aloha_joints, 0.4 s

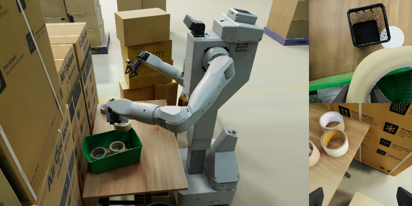R joints 1 -17 -33 105 28 -41 76, 526 -485 221, 70 31 -65, 41 -91 0, 79. L joints 71 48 -88 -89 28 33 54, 619 133 198, 2 -42 -91, -100 -7 1, 25. Camera 502 1334 1161, -9 -82 -56, -99 11 0
[1.231, 0.845, -1.537, -1.546, 0.488, 0.572, 0.946, 0.27, 0.017, -0.293, -0.578, 1.834, 0.481, -0.721, 1.328, 0.88]

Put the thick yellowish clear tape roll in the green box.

[1.246, 0.860, -1.529, -1.424, 0.491, 0.518, 0.984, 0.00, 0.017, -0.293, -0.578, 1.834, 0.481, -0.721, 1.328, 0.89]
